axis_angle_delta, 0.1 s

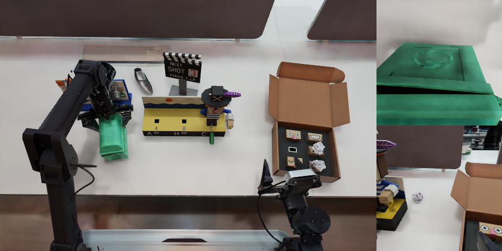R 245 -280 170, 99 12 -5, 12 -99 -2, 88. L 393 246 91, -19 -2 -98, 21 -98 -1, 77. Camera -2 -3 876, 46 -1 -89, 0 -100 1

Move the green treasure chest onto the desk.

right position: 0.0 0.0 0.0
left position: 0.9 1.2 -1.6; rotation: -0.09 -0.08 -0.99 10.9; gripper: 3.6
